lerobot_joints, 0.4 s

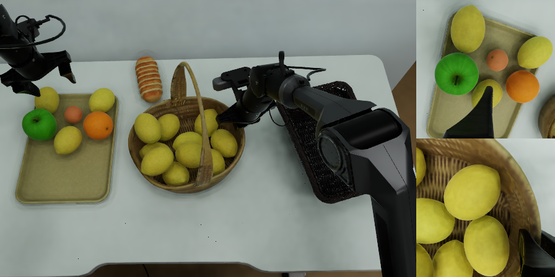R joints 20 138 -98 9 44 -9, 454 -97 69, 11 14 -99, 38 -92 -9, 8. L joints 6 133 -115 -10 68 -10, 503 327 168, 16 -15 -97, 30 -93 20, 78. Camera -1 6 849, 47 -3 -88, -2 -100 2
{"right_j1.pos": 19.7, "right_j2.pos": 138.3, "right_j3.pos": -97.5, "right_j4.pos": 9.4, "right_j5.pos": 44.2, "right_j6.pos": -8.9, "right_grip.pos": 8, "left_j1.pos": 6.0, "left_j2.pos": 132.6, "left_j3.pos": -114.8, "left_j4.pos": -10.2, "left_j5.pos": 67.9, "left_j6.pos": -9.7, "left_grip.pos": 78}

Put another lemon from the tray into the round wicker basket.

{"right_j1.pos": 19.6, "right_j2.pos": 138.5, "right_j3.pos": -97.1, "right_j4.pos": 9.0, "right_j5.pos": 45.5, "right_j6.pos": -8.7, "right_grip.pos": 0, "left_j1.pos": 9.8, "left_j2.pos": 142.6, "left_j3.pos": -121.9, "left_j4.pos": -1.8, "left_j5.pos": 60.2, "left_j6.pos": 5.9, "left_grip.pos": 79}
